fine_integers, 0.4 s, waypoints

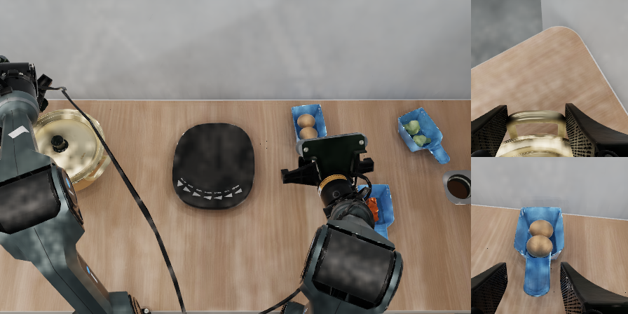R 335 -195 68, 81 12 -57, 16 -99 1, 47. L 367 376 108, 20 37 -91, 89 -46 1, 53. Camera -120 -42 976, 44 1 -90, 1 -100 0
33529,-19502,6769,-27216,-2195,-14189,4683,36683,37608,10844,-24515,-14975,-5450,5318

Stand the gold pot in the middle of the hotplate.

33529,-19500,6776,-27208,-2219,-14202,4636,40187,22741,12590,-26796,-12011,-5778,1239
